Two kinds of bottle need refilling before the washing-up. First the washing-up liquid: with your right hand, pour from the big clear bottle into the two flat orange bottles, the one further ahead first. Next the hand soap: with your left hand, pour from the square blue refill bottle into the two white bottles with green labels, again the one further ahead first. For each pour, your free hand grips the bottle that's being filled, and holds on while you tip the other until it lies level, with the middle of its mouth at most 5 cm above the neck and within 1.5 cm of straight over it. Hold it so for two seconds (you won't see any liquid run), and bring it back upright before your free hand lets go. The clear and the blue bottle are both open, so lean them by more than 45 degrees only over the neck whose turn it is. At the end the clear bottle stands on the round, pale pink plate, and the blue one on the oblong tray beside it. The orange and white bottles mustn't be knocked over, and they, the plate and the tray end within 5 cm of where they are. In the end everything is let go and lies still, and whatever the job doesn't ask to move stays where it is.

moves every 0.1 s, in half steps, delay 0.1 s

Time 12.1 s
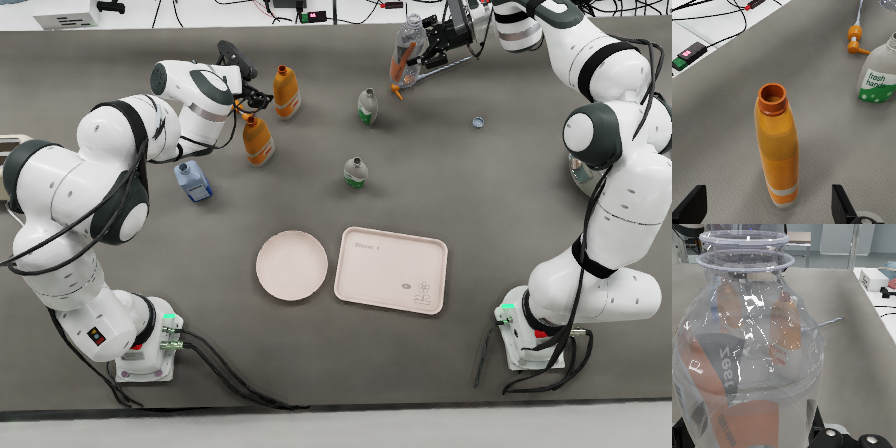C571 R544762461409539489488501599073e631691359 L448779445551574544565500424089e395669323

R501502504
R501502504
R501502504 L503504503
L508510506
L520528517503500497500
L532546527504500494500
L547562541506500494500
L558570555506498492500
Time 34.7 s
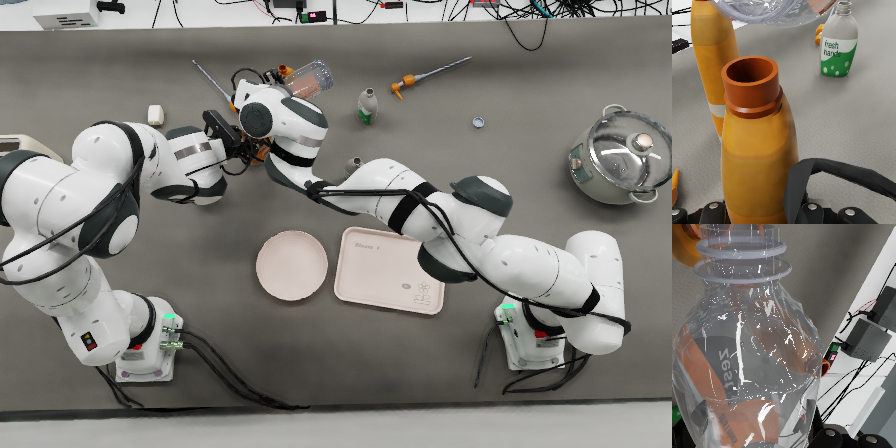C571 R467765433510574567458442570073e558710318 L442798417562558553565500424041e393666317

R499502496
R499502496
hold
hold
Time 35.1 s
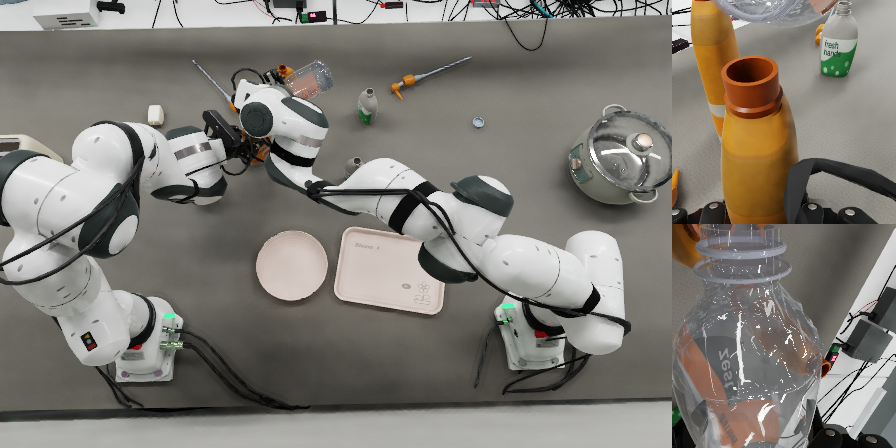C571 R467765433509574566458442570073e558709317 L442798417562558553565500424041e393666317

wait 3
R500500500
R498506501497500503490
R498510501494500508490
R496524499487500523490
R495536497477500539490
R494544494469502552490
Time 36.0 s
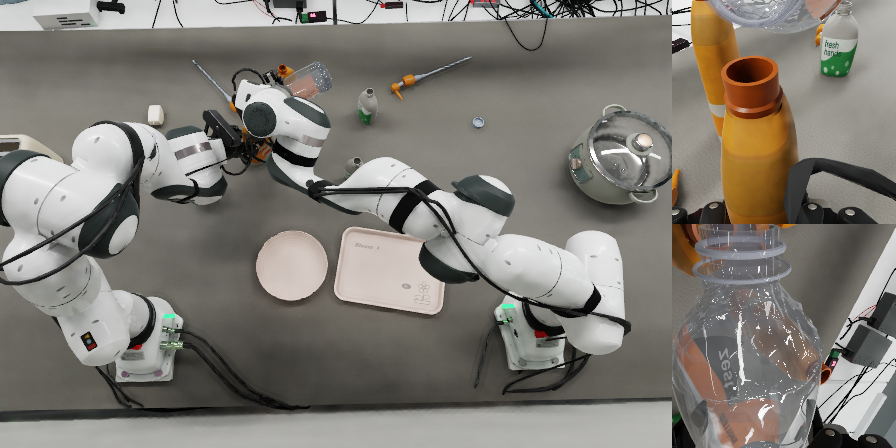C571 R465767433505575565460442570073e559708317 L442798417562558553565500424041e393666317

R495546491462502559490
R494538487461502561490
R493532485459502562490
R491524486460502564490
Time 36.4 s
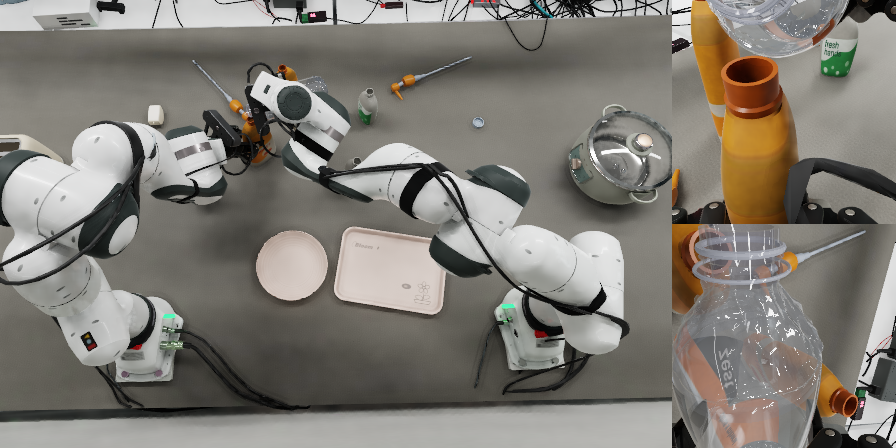C571 R463774432482583553476444579073e564700320 L442798417562558553565500424041e393666317

R490518489462502563490 Le510502492
R492506496464502562490 Le510502492
R498498501464502562490
R508480510465502560490
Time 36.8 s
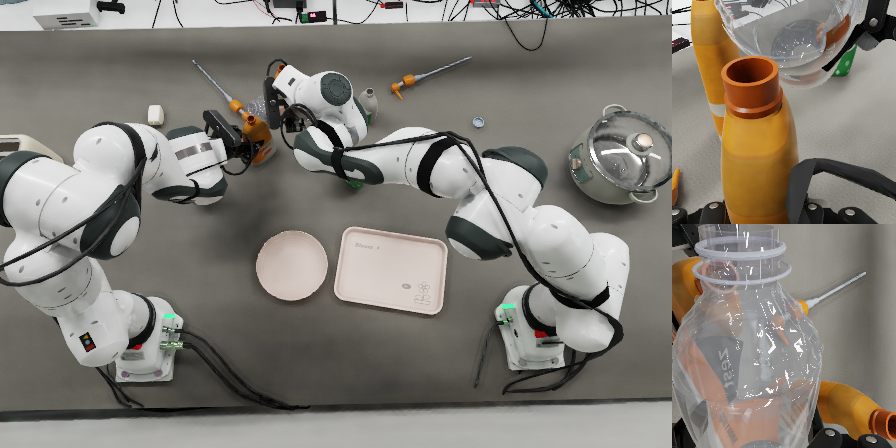C571 R460779428455582537491455589073e571694327 L442797417562558553565500424041e394666316

R515466520466504557490
R522448529466504557490
R526438534467506559490e603488591
R531424536465506562490
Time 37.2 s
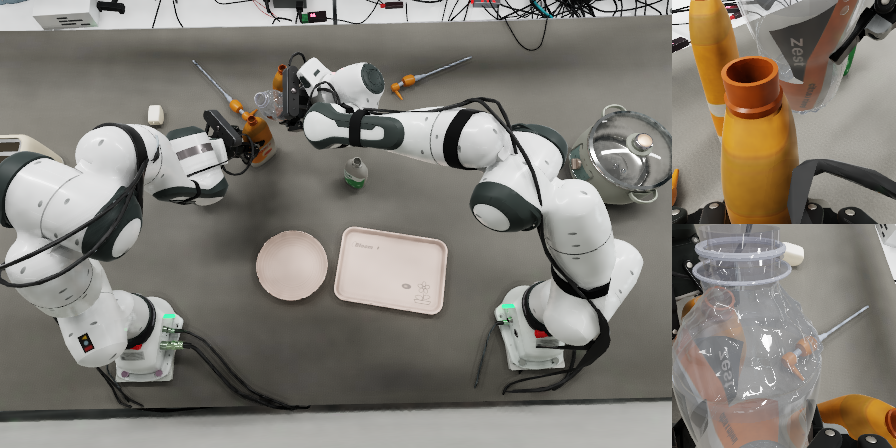C571 R460776426433571522500470595073e582691338 L442797417562558553565500424041e395666316

R534412541464508564490
R538406546465508560490
R536404547466506557490
R533428517474496542490 L501500497
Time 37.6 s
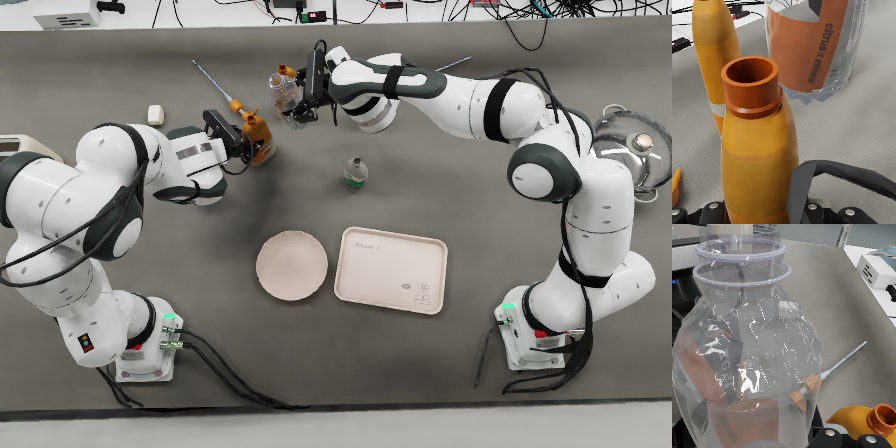C571 R463765427416553512506487599073e597688348 L442798417562558553565500424041e395666316

R528452489480488530490 L503500497e510500492
R524478439485482520490 L503500497e510502492
R523490402490478514490 L503500497
R522492375491476511490
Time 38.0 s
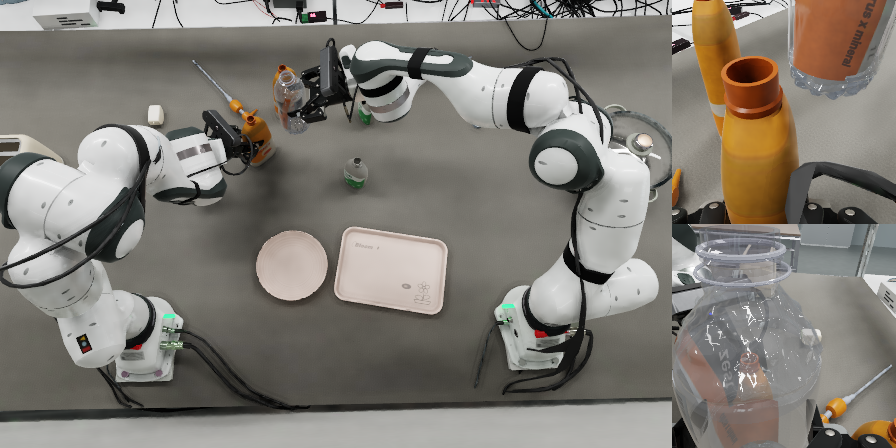C571 R466761419410543499497495600073e605687351 L442798417562558553565500424041e395666315

R524488366492476509490
R524482366494476508490
R521476369494476508490
R514472374494476508490 L500498500500500500540
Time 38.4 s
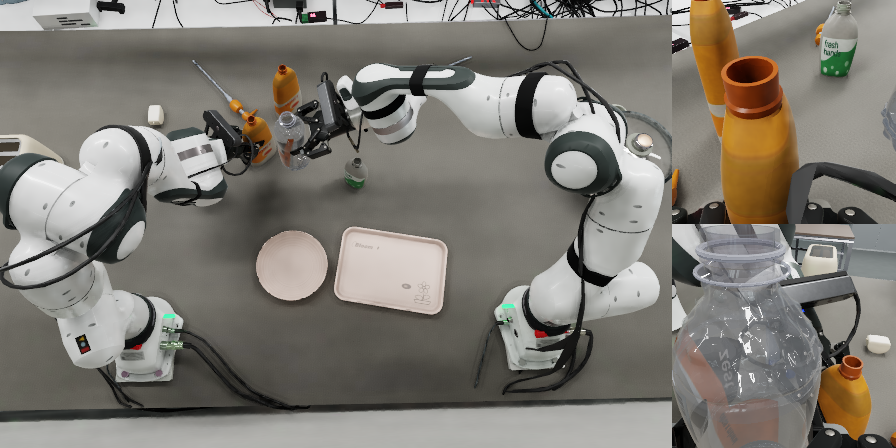C571 R466765396411544484481496598073e608682348 L442798417562558553565500424040e396666315

R508470375493474511490 L500498500500500500540
R500470378493472511490 L497494497500502500540
R495472380493472511490 L492492494500502500540
R489478382493468511490 L477478482497500503528
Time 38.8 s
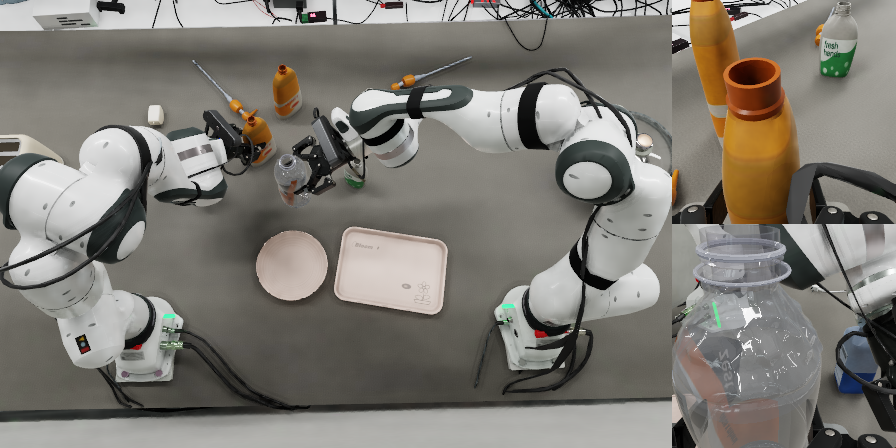C571 R467768365417544465460497591073e609677342 L442797417562558553565500424066e396666315

R482484382495464510490 L467464471494500506516e443470468
R477498383494458508490 L454444456490500509505
R471508385494456508490 L446422444490500509500
R469522405492458509490 L437406434498510501500
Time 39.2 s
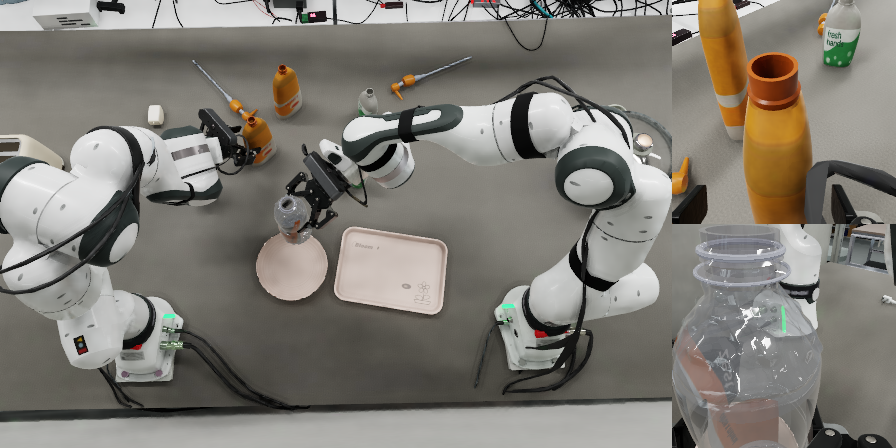C571 R467772340429545446439497579073e606677340 L438796415559563551565501424089e391664313

R467534425488462508490 L428394429507518489500
R464528466486474509490 L415392425513526477500
R458514499484486509490 L403394422518530471500
R456494531485496511490 L402400425517530469500
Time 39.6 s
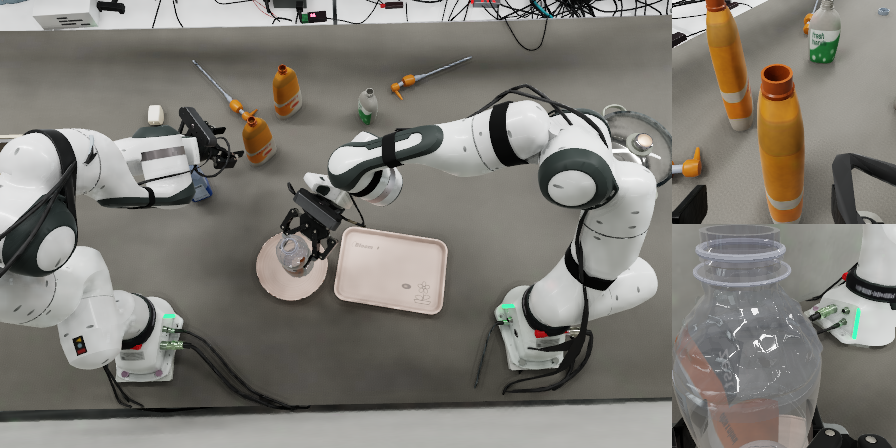C571 R469780320444547431422498562073e600680342 L427786407563563545558500418089e371659305

R456478546485502511490 L405404428517528469500
R458470552487506511490 L407416434517524474500e330534370
R460466551489508510490 L405426441516520478500e375536368
R463466548490508509490 L391450443514518485500
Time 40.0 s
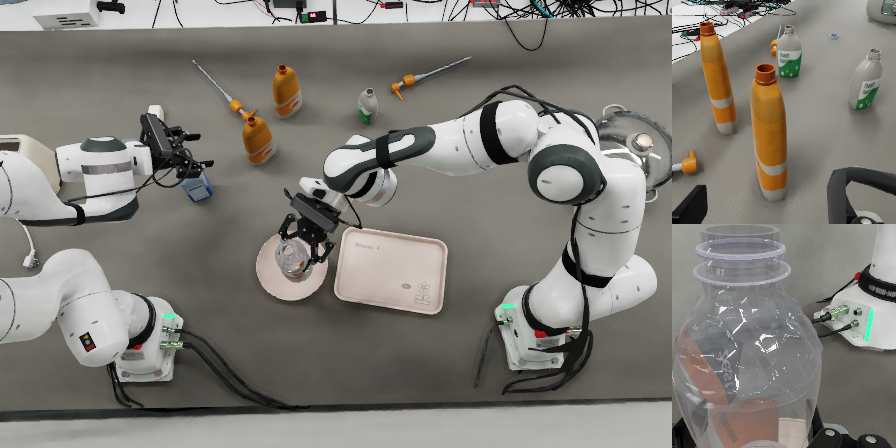C571 R468783319447545428419499559073e598684344 L412777396577552536544497410089e344660293

R463468548490508509490 L375470446510518492500
R464470545490508509490 L362502450507516502500
R469474540492508507490 L353528455505516509500
R478480528494506506490 L373552472501514523500
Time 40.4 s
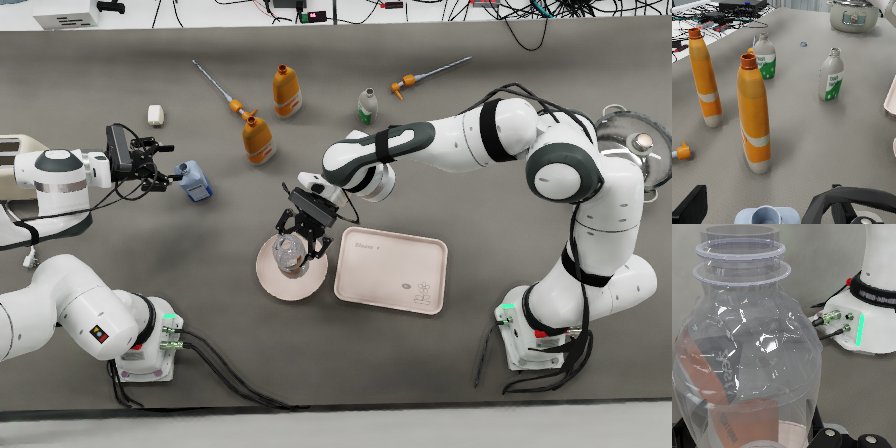C571 R466781321445543428420498560073e598685345 L397776387583548528534497406089e337663281

R486484515495504504490 L393572487498512534500
R495490504 L429564508497510537500
R499492496 L454552519499510536500
R502494493 L466532526501508529500
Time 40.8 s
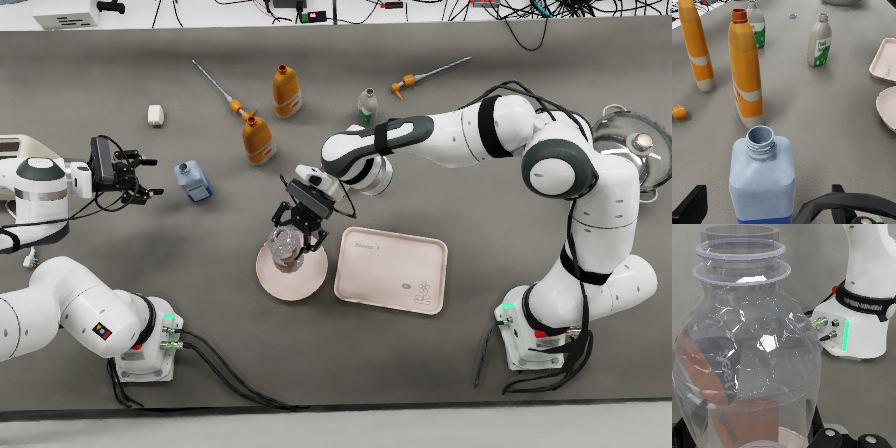C571 R463780325443539428421498562073e598687347 L383785380580556522530495405089e338662282

R502494493 L475518527506506523500
R503496495 L478506528507504516500
R505498496 L478500528509502514500e520494510
R506500500 L478496528508502512500
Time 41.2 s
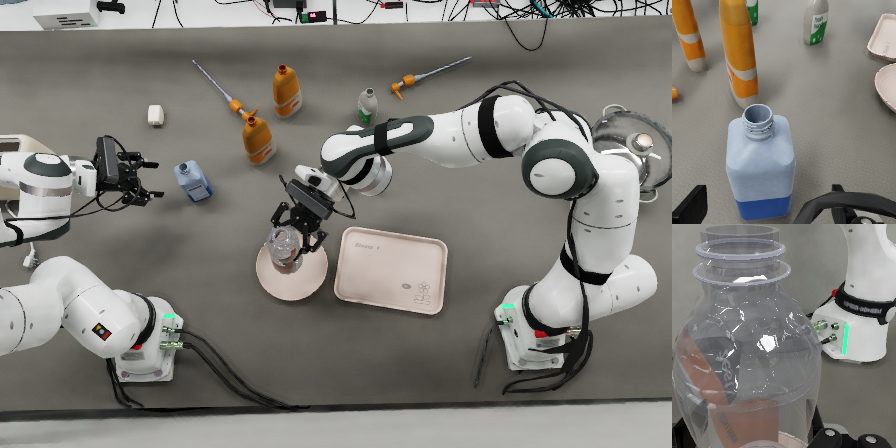C571 R462779325442538428421498562073e598687347 L382788380577561518527495404089e342661286

R506502500 L478494528510500511500
R506502500 L478496524507500508500
R506502500 L482498514506500504500
R506502500 L489500506
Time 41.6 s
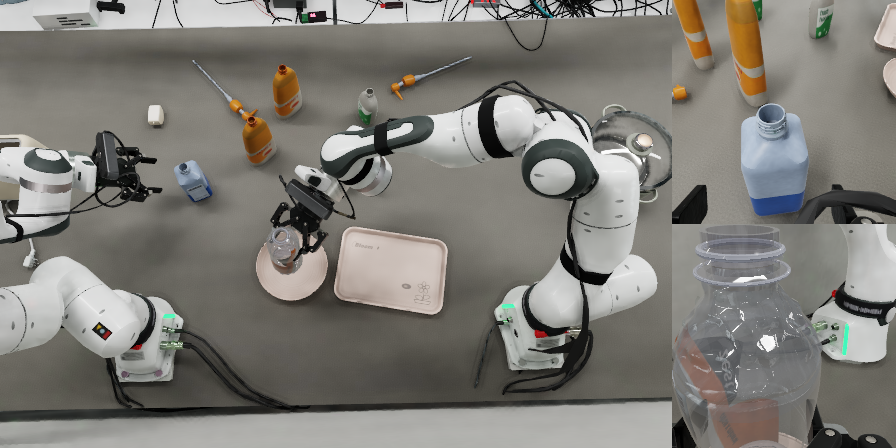C571 R462779324442538428421498562073e598687347 L380788383574564520527499404089e343660287

R506502500 L496502499
R504500501
L504498499
L506496500
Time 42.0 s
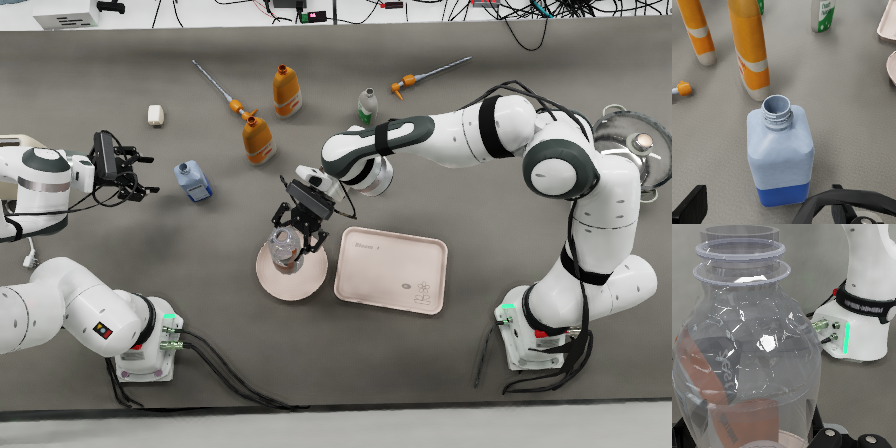C571 R463779324443539428421498562073e598687347 L378788383573565520526500404089e344660287

L506496500
L506496500
L504498501
hold
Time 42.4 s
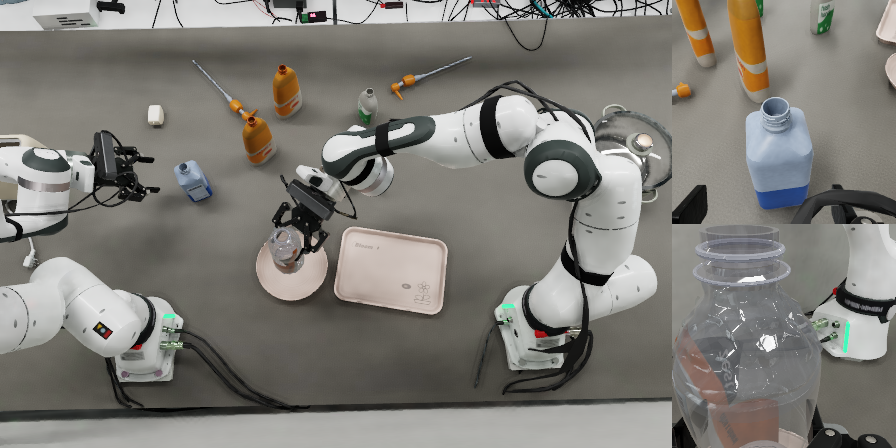C571 R463779325443540428421498562073e598686347 L379788383574564520526500404089e344660287

hold
hold
hold
R498506501 L504504501
R498512501 L509508501
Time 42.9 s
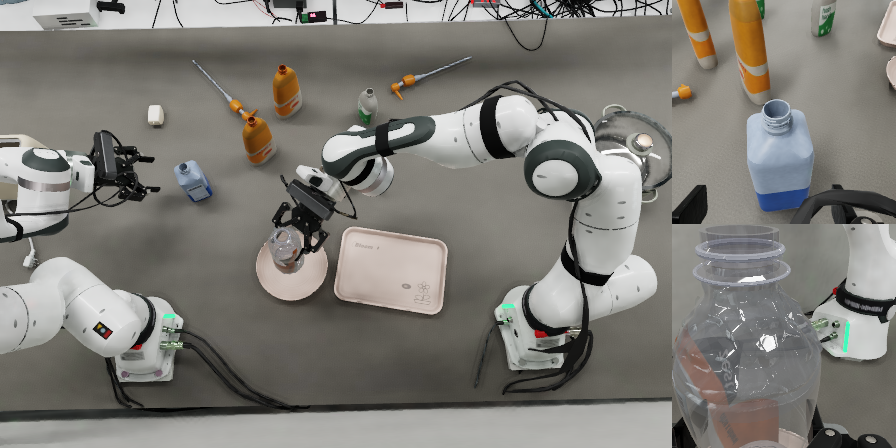C571 R463779325443540428421498562073e598686347 L379788384574564521527500404089e344660288

R500532500 L525522505
R499552498499500498490 L538536507
R497568499 L553552508
R495578497 L557566509496504506500
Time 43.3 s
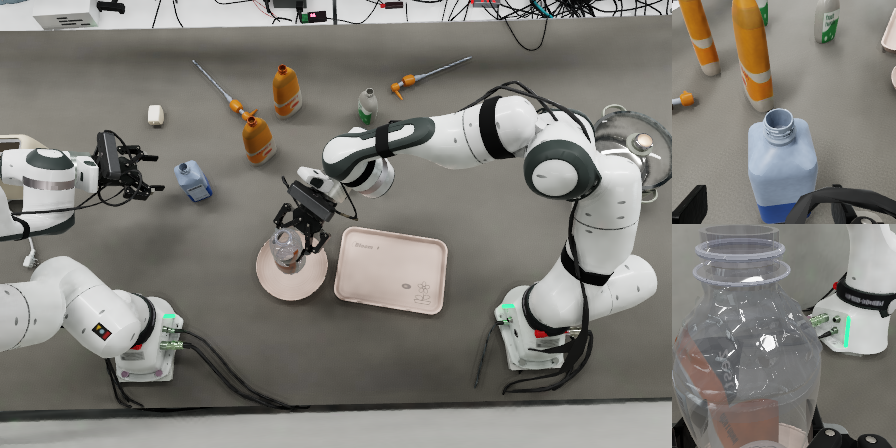C571 R464781325443541429422499563073e598687347 L383788385576561523528501404089e346660291

R491572499 L549568509494504508500
R489562497 L540562512495504510500
R487544498 L531552517497504509500
R484532501 L525546519498502507500
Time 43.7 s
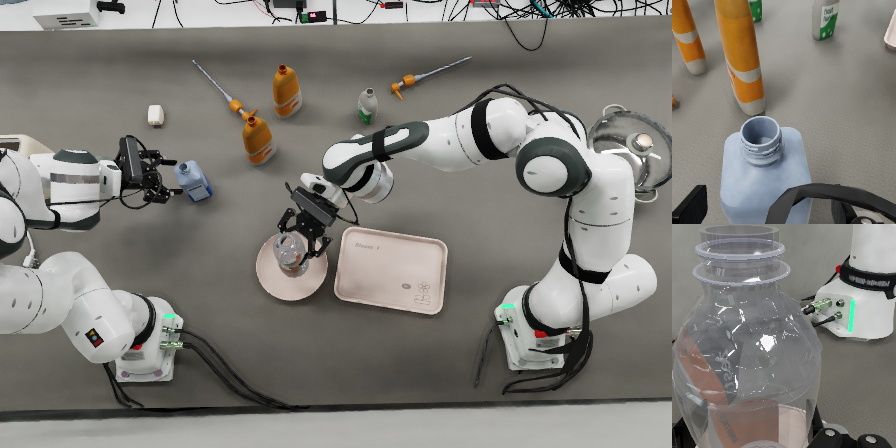C571 R466789324443541429422500563073e597690349 L392797385575562522528500404089e357659303

R482520504 L523540518498502507500
R482516504 L521536514497502505500
R482514504 L519530513497502505500
R484516501 L518522509
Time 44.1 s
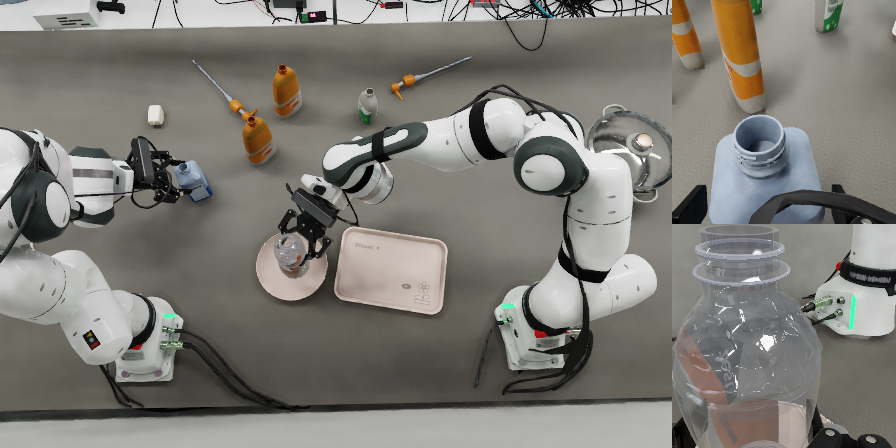C571 R466791324442541429423500563073e596691350 L396802387575563522528500404089e369660312

R484516501 L511516507
R484516501 L508508504
R485516501 L505502503
R490512501 L505500503
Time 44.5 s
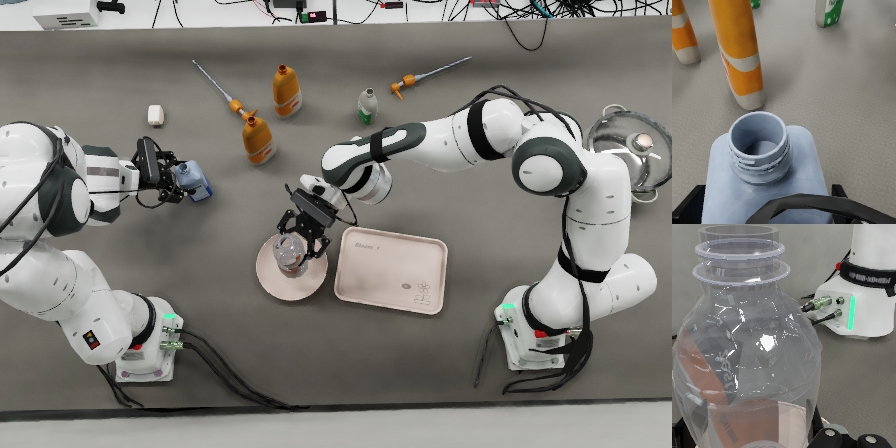C571 R464791324442541429422499563073e595692350 L397804388574564521527500404089e375661315

R494508502501498502517 L505500503
R501502502502498499517 L505500503
R503502503502500499517 L504500501501502502460
R504502505502500499513 L503500501501502502460
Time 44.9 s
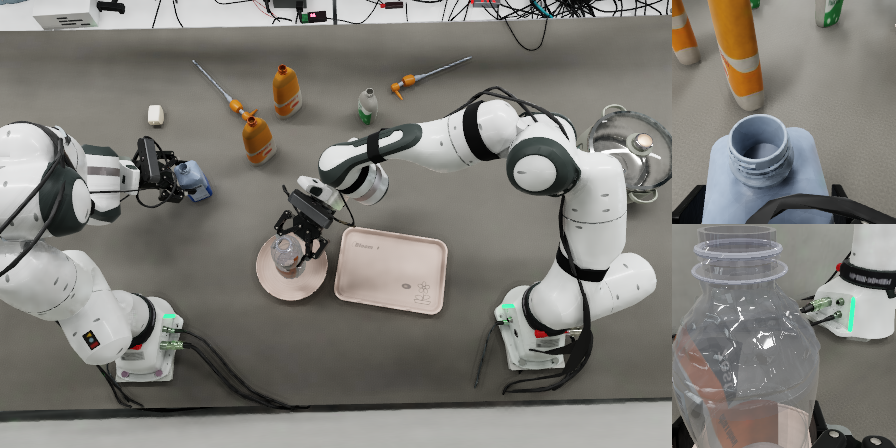C571 R463792324442540428422498562083e594694351 L398804388574564521527500404088e375661315

R511498507 L498500501501500502460
R516496512 L494502502498500501460
R531486530 L494496500498500501460
R547474548 L494490500498498501460e474494485
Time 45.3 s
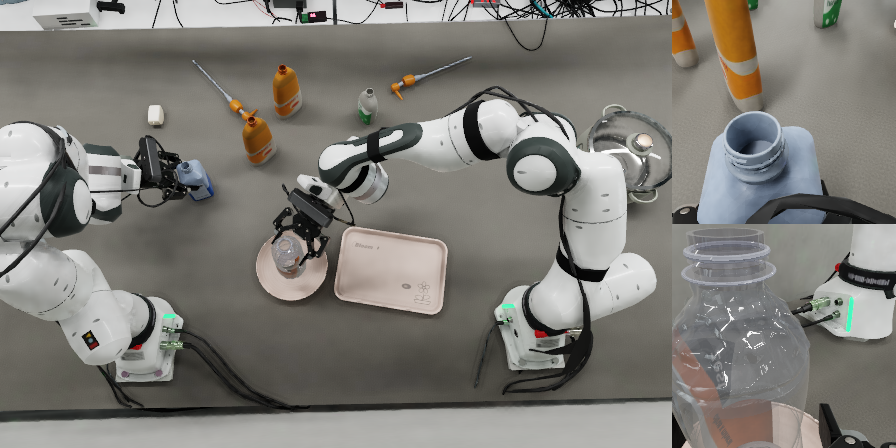C571 R463792325442540429422498562089e595694351 L399804389574564520526500403067e375661315

R563462566 L496470499498500501460
R576452578 L496450499
R593448598503504495500 L500418500498498501490
R604448613504508492500 L507386502501496496490
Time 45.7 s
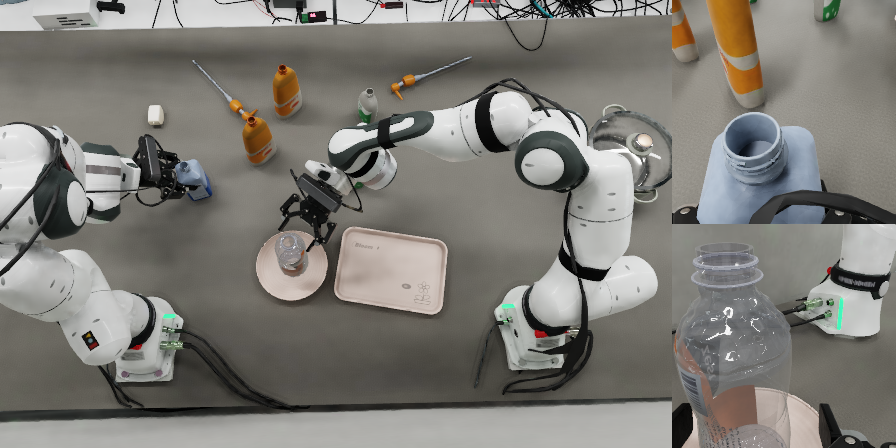C571 R468789335441538429422497563089e600692353 L397804389572567519526500403067e371661312

R616454624503512491500 L532348515505488488490
R626458627505514488500 L550322526509482482490
R632464627504516486500 L561304539512476484490
R631466626502516487500 L561300545513474487490
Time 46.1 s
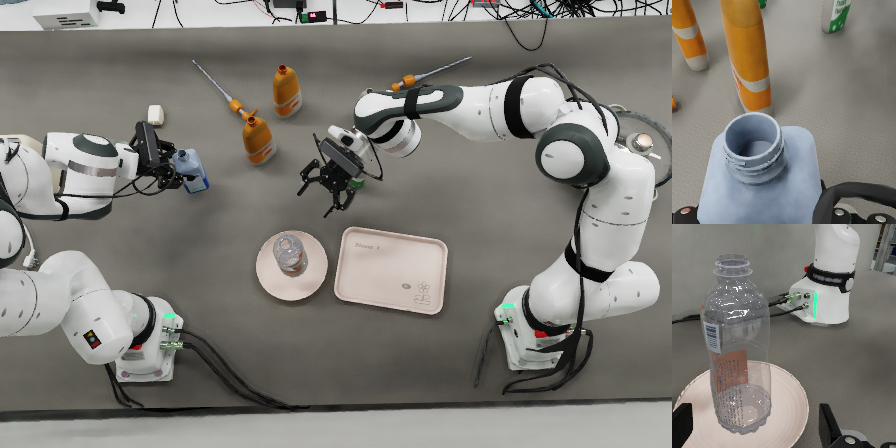C571 R481782358437540434426495567089e610687353 L400790392570569520530497405067e354659299

R631470624502516487500 L563304551511476490490
R626470623502516487500 L564314553509478495490
R622470624500516487500 L567326558508480498490
R617470628501516489500 L571332569508480499490
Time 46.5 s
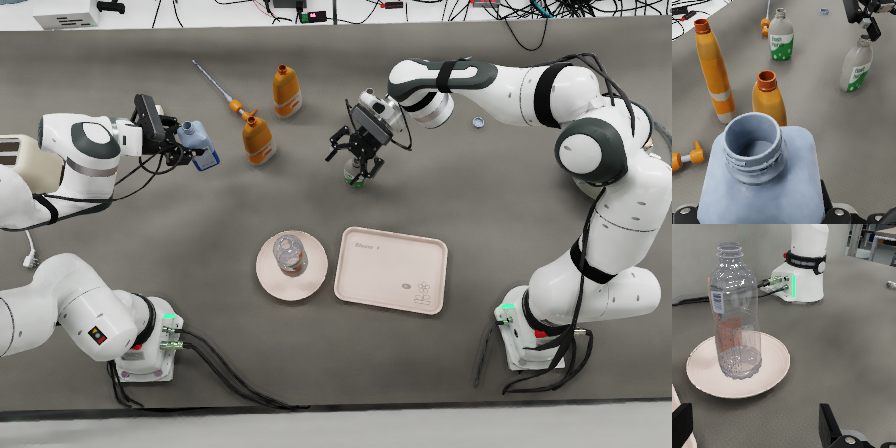C571 R499779380432543440432496574089e619684352 L411766399570565529541497409067e345660284

R614472631501516489500 L580342579508482499490
R613474634499516490500 L587350585507484502490
R609480635499516490500 L595366593505488503490
R606484638499518492500 L603382603506490504490
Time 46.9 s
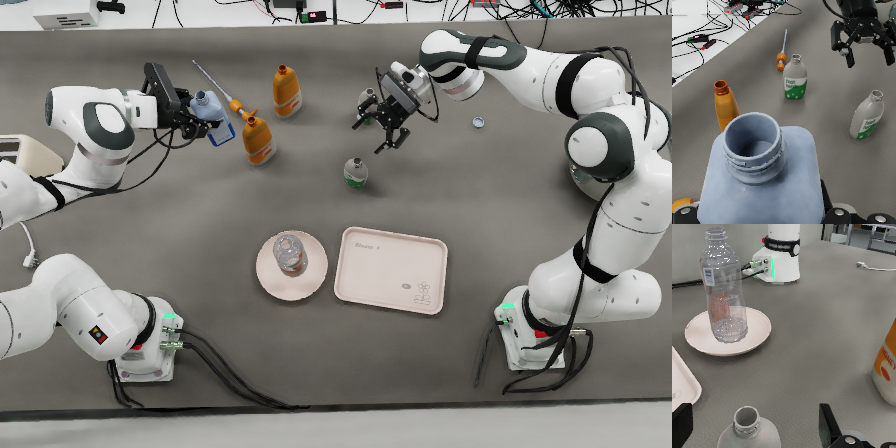C571 R517777402429547447439497579089e625684353 L426746408569564535548497412067e349659283

R598494640498518494500 L614406612504494505490
R593504644496518495500 L625422619504496507490
R584522649496520495500 L625440619504498505490
R575536654496522495500 L622450616504502505490
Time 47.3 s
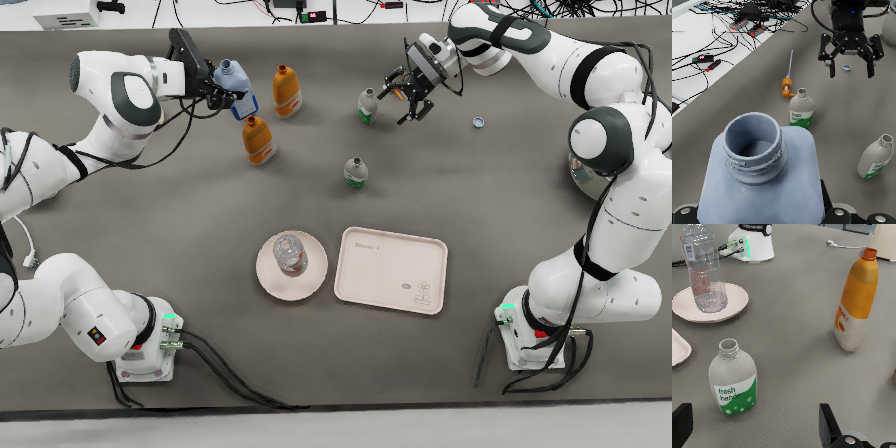C571 R533776424427552456447497585089e629687356 L443735420568564536549498413067e360657292

R551558645496524495500 L597460597
R532574637496524493500 L572462580
R499584608496522493500 L539460555
R473588586498520492500 L520454536504498492490
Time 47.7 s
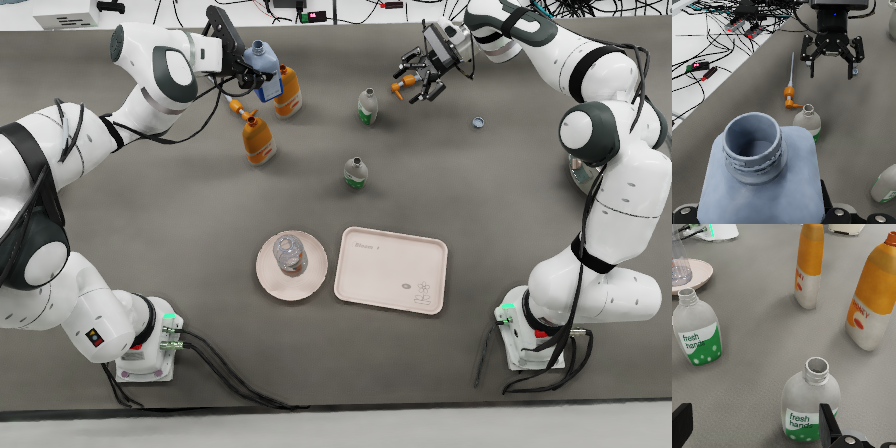C571 R543783443424554464456498590089e632697363 L457735430566567535547500412067e373658303

R463566554498514494500 L505450522504498492490
R464542533498508494500 L500448513504498492490
R479514519499506496500 L497450511504498492490
R492496515 L495450510504498492490
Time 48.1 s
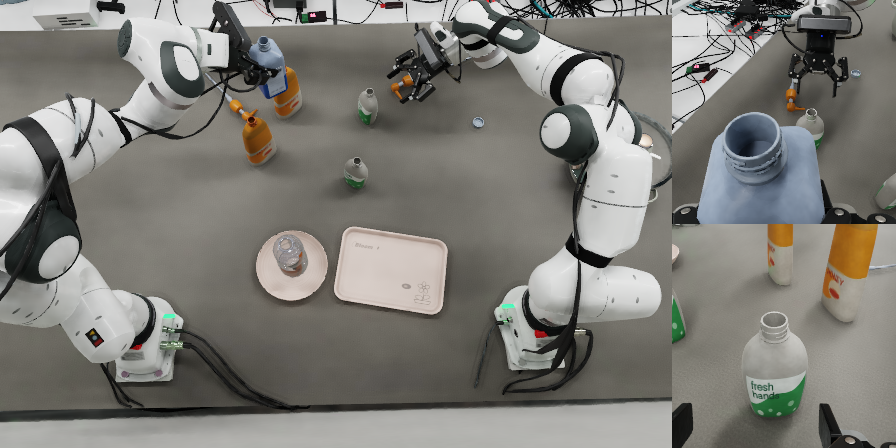C571 R539797452423556470463499593089e628709369 L460736433565567535547500412067e377659306

R502488512 L494456508502498493490
R505488509 L492468502
R504490505 L495482497
R503492501 L498494494
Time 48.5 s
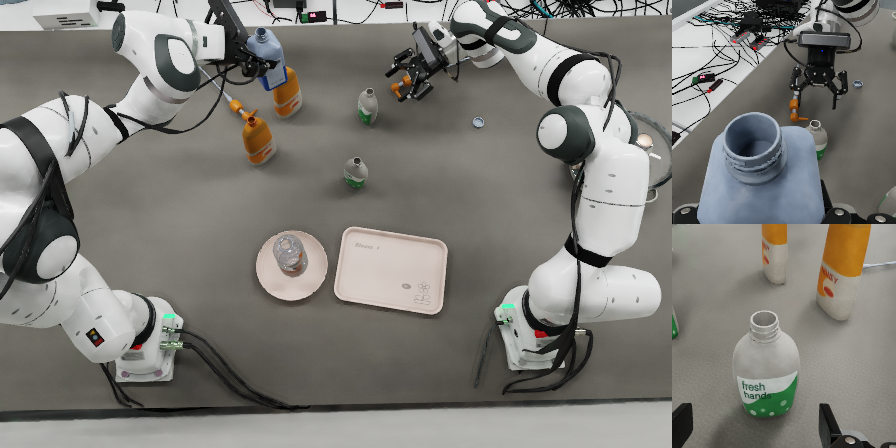C571 R538797454423556471464499593089e627710369 L459730435567564537548500412067e376659305

R500494500 L500502494
R499494498 L502506493
R501496496 L501508496
R501496496 L497508497
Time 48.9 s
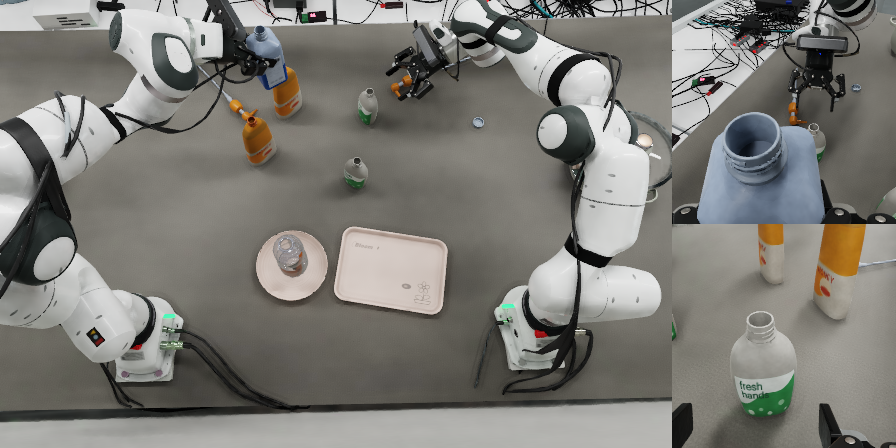C571 R538796455423556471465500594089e627710369 L459729435568564536548499412067e375658305

R501496496 L495508497
R501498496 L496506499
R501498496 L497504499
R501498496
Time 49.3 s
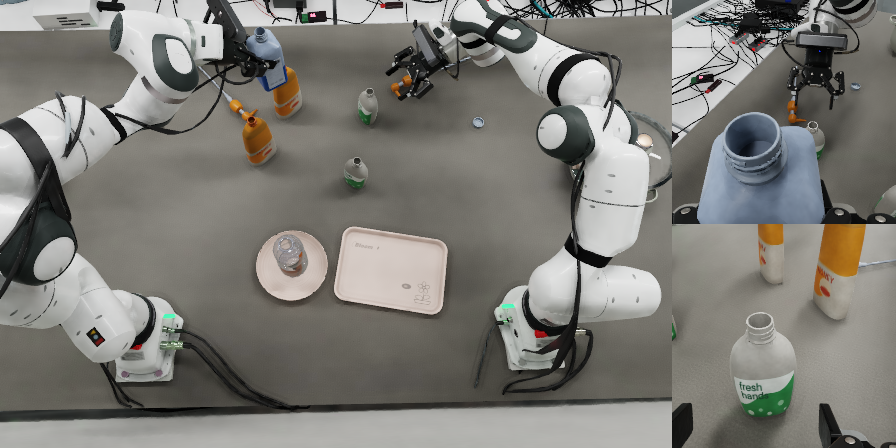C571 R538796455423557471465500594089e627710369 L459730435568564536548499412067e375658305

R501500496
R501500496
R501500496
R496504493
R491506492
R475518487497498503500
R459530484497500505500
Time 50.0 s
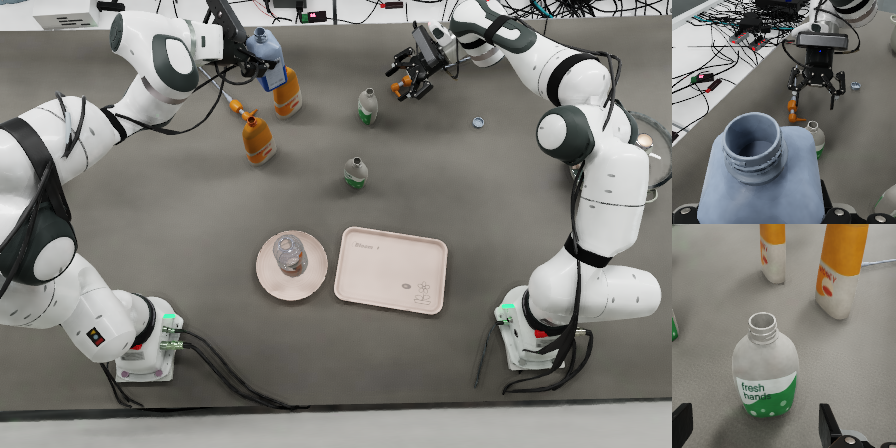C571 R538797454423557471465500594089e626710369 L459730435567564536548499412067e375658305

R441542481497500509500
R429554483497502511500
R425554489498502513500
R429548494499504515500
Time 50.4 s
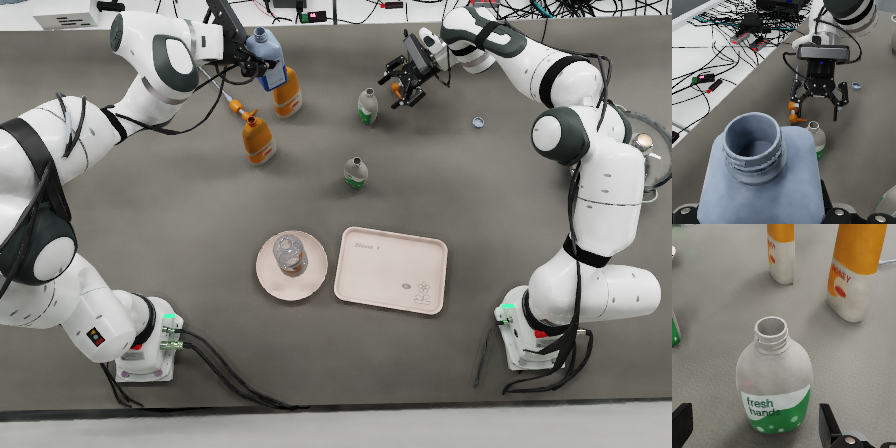C571 R532801449424556468463503593089e624712369 L459730435567564536548499412067e375658305

R434538498501504516500
R439530505501504516500
R449522510503504516500 L506500504
R454518515503506516500 L514502510503502501490
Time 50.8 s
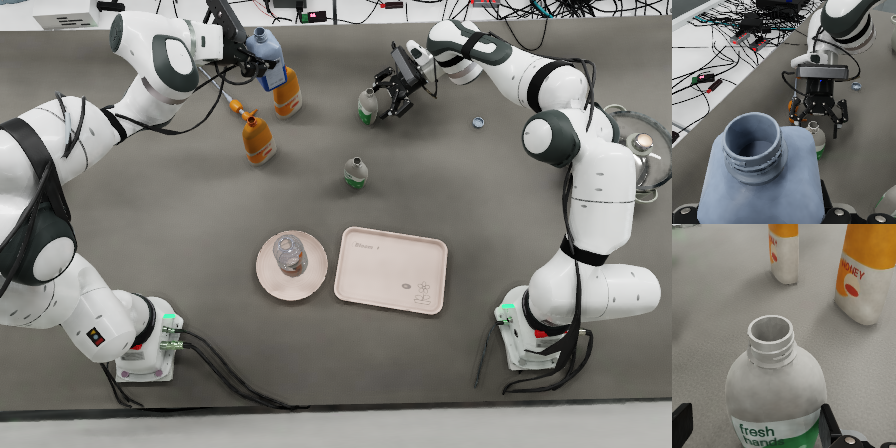C571 R524808445423554466462504592089e621715370 L459730435567564536548499412067e375658305

R462510519503506516500 L543510530503508501490
R469506521502506514500 L572518552503512501490
R476504523504504513500 L606538581503518501490
R478502524504504511500 L634556608503522501490
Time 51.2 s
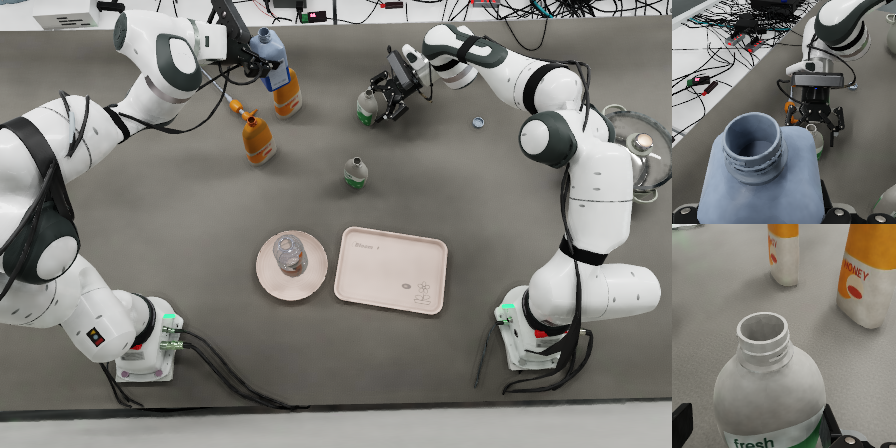C571 R522810444422553466462504593089e620717371 L463730435568564535545500411067e378660307

R479500526504506511500 L645584623503526503490
R478500524504506511500 L647602629503528503490
R478502524504506511500 L638620627503532503490
R483502520503504510500 L626630623503536501490
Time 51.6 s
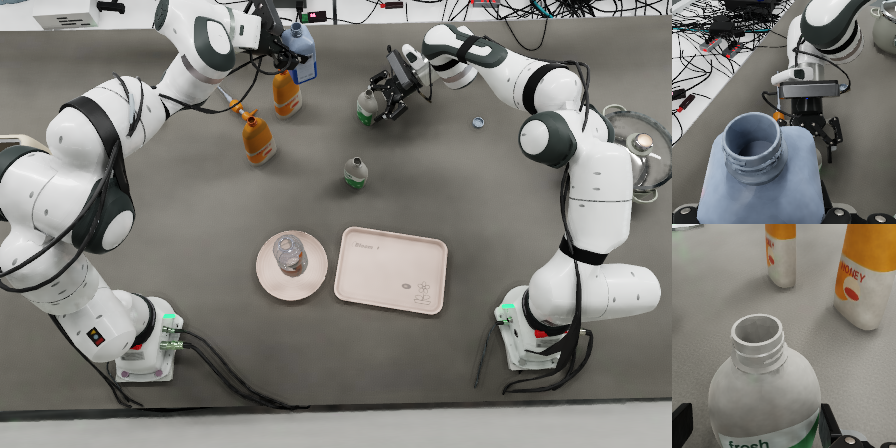C571 R521809445421552467463503593089e620718371 L481739446571565526534501406067e393668321

R490504514501502508460 L611638613502538499490
R495500510500502506460 L599644604503540497490e559688655
R499498504501500504460 L582640585505536503490e543680631
R502494499501500502460 L570634568508532506490
